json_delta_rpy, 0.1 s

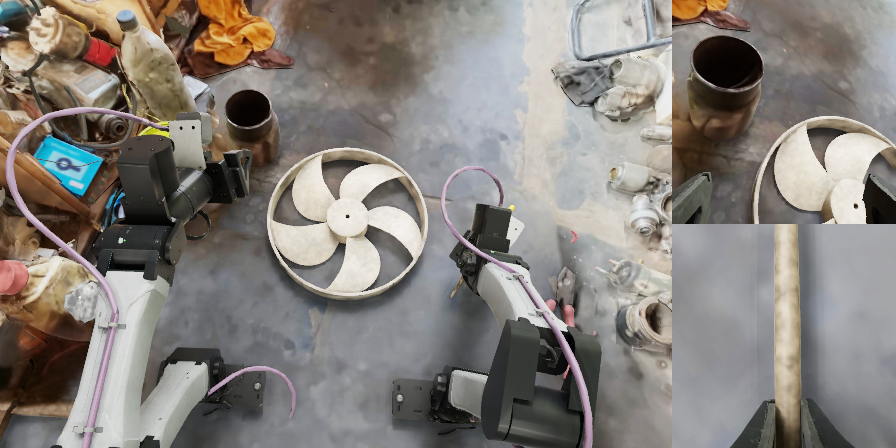R 289 -292 37, 40 -28 -87, -56 -83 1, 11. L 331 190 289, 83 -24 -51, -9 -95 30, 69. Camera -20 -4 898, 38 2 -92, 7 -100 1

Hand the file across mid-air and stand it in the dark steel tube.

{"right": {"position": {"x": 1.5, "y": 4.1, "z": 14.0}, "rotation": {"roll": -0.1, "pitch": -0.8, "yaw": 1.0}, "grip": 0.00}, "left": {"position": {"x": 2.4, "y": -4.7, "z": -0.3}, "rotation": {"roll": -0.9, "pitch": 0.9, "yaw": -0.9}}}
